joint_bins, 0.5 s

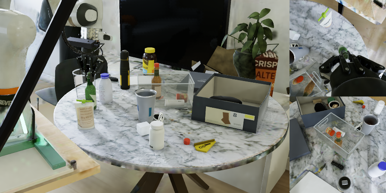R joints 18 4 8 -148 0 145 -1, 362 177 148, -15 -6 -99, -44 90 2, 24. Camera -216 -1016 596, 55 75 -38, 81 -59 0

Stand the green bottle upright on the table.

128 128 128 128 126 128 129 1
